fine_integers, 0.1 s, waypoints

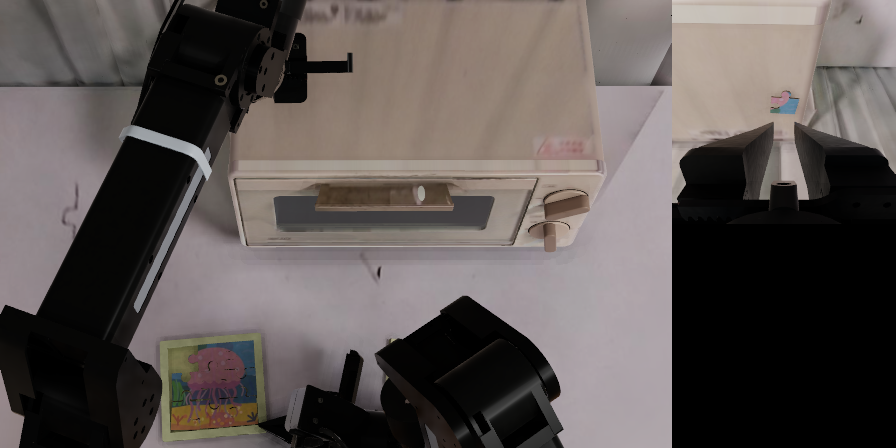R 271 61 12, 22 91 -34, -97 24 0, 0. L 550 58 249, 51 -1 -86, 2 100 0, 19. Camera 7 3 1112, 41 -1 -91, -3 -100 0
27101,6078,1203,-12494,15908,8763,0,54987,5774,24868,230,26014,-9,1919

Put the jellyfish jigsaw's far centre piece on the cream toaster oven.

27098,6083,1207,-12479,16050,8682,0,54603,5688,24932,244,26262,13,1996
